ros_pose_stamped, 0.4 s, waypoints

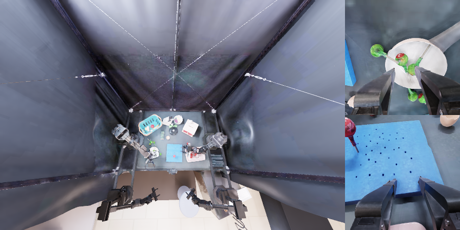R -101 -97 29, 15 88 -46, 99 -16 2, 31. L -154 210 73, 8 -14 -99, -9 99 -15, 29. Camera -252 44 1246, 44 -3 -90, 0 -100 3
right_pose: {position: {x: -0.1008, y: -0.0973, z: 0.0293}, orientation: {x: -0.648, y: -0.555, z: -0.402, w: 0.332}}
right_gripper: {position: 0.0310}
left_pose: {position: {x: -0.1544, y: 0.2098, z: 0.0726}, orientation: {x: -0.045, y: 0.996, z: -0.072, w: 0.037}}
left_gripper: {position: 0.0295}

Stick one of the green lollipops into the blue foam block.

right_gripper: {position: 0.0305}
left_pose: {position: {x: -0.1460, y: 0.2049, z: 0.0442}, orientation: {x: -0.133, y: 0.980, z: -0.096, w: 0.114}}
left_gripper: {position: 0.0285}
